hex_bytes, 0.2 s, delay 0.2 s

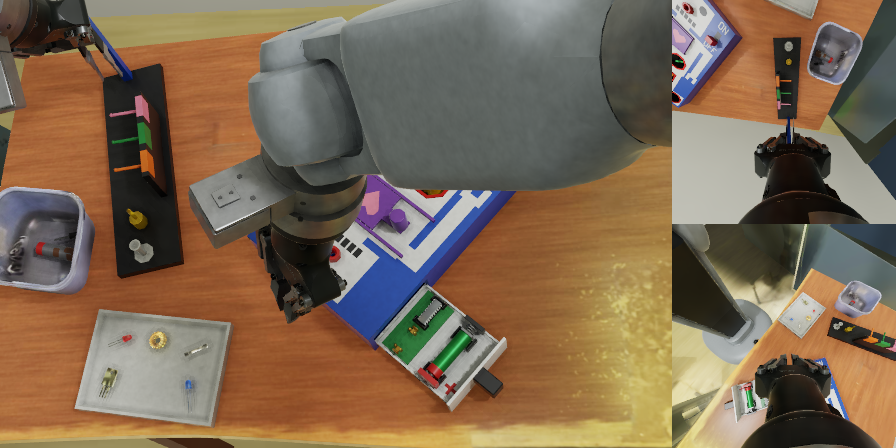R -199 780 240, -32 93 -17, -51 -2 86, 12. L -394 719 505, -7 91 41, -99 0 -16, 16. Camera 850, -18 91 37, 98 19 0

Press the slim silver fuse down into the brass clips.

86F8508517D87CC852DEE800800800800800800D6C
